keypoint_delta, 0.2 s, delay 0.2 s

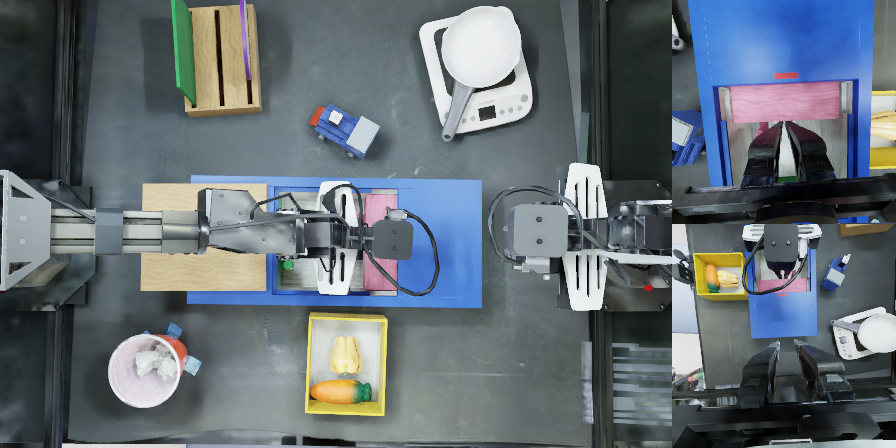R 218 630 19, -45 89 0, 2 1 100, 21. L 40 788 24, 43 90 -1, -2 0 -100, 0. Camera 848, 1 100 6, 100 -1 0

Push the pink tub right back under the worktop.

R500500500500500504500500495 L518495499503498501503498501
